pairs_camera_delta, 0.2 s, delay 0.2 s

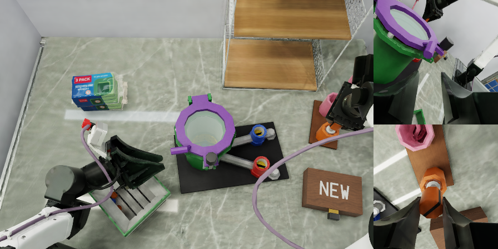R 403 -10 830, 25 3 97, 86 45 -24, 30. L -70 84 711, 90 -43 4, 22 38 -90, 31. Camera 869, -3 -43 -90

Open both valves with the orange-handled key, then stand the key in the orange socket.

R: position x=+1 y=+2 z=+10 rotation rx=+0.1 ry=+0.0 rz=+0.0 grip=-30 | L: position x=+0 y=+0 z=+0 rotation rx=-0.1 ry=+0.0 rz=+0.0 grip=+1
